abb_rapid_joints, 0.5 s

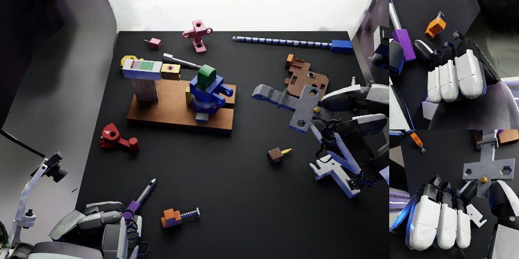R joints -27 -52 67 -123 65 -92, 394 -131 106, 68 30 -67, 71 -50 49, 15, tips 40 92 66, 43 51 71, 23 74 4, 38 72 -9, 49 71 -26. L joints 77 -63 73 -119 74 -53, 301 148 12, 51 -33 -79, -55 -84 0, 12, tips 35 -91 72, 34 -51 73, 17 -76 7, 31 -76 -4, 42 -80 -24. Camera 138 46 463, 56 0 -83, -4 -100 -3
T_ROB_R: MoveAbsJ [-26.9,-51.6,66.5,-123.0,65.4,-91.6], vmax, fine, tool0;
T_ROB_R: g_MoveTo 15.4;
T_ROB_R: Set_thumb [40.3,92.1,65.8];
T_ROB_R: Set_index [42.9,50.9,70.6];
T_ROB_R: Set_middle [23.0,74.3,4.5];
T_ROB_R: Set_ring [38.0,71.8,-9.5];
T_ROB_R: Set_little [49.4,70.5,-26.0];
T_ROB_L: MoveAbsJ [76.5,-63.0,72.5,-119.1,74.0,-53.2], vmax, fine, tool0;
T_ROB_L: g_MoveTo 11.8;
T_ROB_L: Set_thumb [34.5,-90.9,71.9];
T_ROB_L: Set_index [34.5,-51.1,73.4];
T_ROB_L: Set_middle [17.2,-76.4,7.4];
T_ROB_L: Set_ring [31.0,-75.6,-3.8];
T_ROB_L: Set_little [42.3,-79.5,-24.2];

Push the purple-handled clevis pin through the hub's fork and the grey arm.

T_ROB_R: g_MoveTo 0.0;
T_ROB_R: Set_thumb [40.4,92.3,65.8];
T_ROB_R: Set_index [42.9,50.8,70.7];
T_ROB_L: MoveAbsJ [75.2,-56.6,66.5,-118.4,73.7,-54.6], vmax, fine, tool0;
T_ROB_L: g_MoveTo 0.0;
T_ROB_L: Set_thumb [34.5,-91.6,72.1];
T_ROB_L: Set_index [34.5,-50.8,73.6];
